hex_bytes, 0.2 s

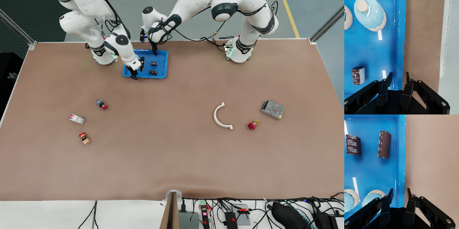R -291 1026 694, 0 100 0, -2 0 -100, 44. L -148 1029 926, 2 100 1, 2 -1 100, 43. Camera 1051, -2 94 35, 100 2 0

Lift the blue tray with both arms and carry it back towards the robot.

8008008007F87FB80483E8058017FE8058107FB834
